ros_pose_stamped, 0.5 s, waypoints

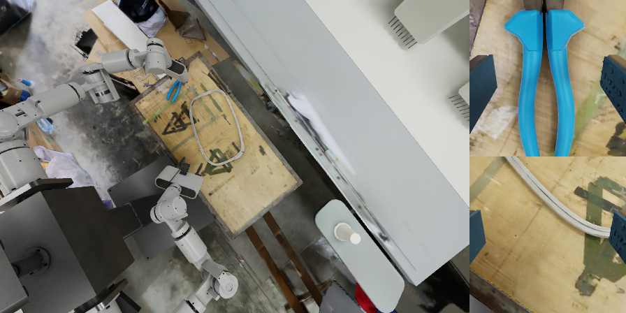R 401 64 123, 45 38 -81, 65 -76 0, 71. L 530 456 48, 0 0 -100, 54 -84 0, 60. Camera 539 -63 1153, 4 6 -100, 86 -51 0
right_pose: {position: {x: 0.4015, y: 0.0645, z: 0.1226}, orientation: {x: -0.893, y: -0.327, z: -0.290, w: 0.105}}
right_gripper: {position: 0.0715}
left_pose: {position: {x: 0.5299, y: 0.4560, z: 0.0477}, orientation: {x: -0.960, y: -0.280, z: -0.001, w: 0.002}}
left_gripper: {position: 0.0601}

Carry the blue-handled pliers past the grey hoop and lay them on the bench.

right_pose: {position: {x: 0.4014, y: 0.0644, z: 0.1227}, orientation: {x: -0.893, y: -0.328, z: -0.290, w: 0.105}}
right_gripper: {position: 0.0709}
left_pose: {position: {x: 0.5308, y: 0.4554, z: 0.1030}, orientation: {x: -0.959, y: -0.284, z: -0.002, w: 0.000}}
left_gripper: {position: 0.0603}
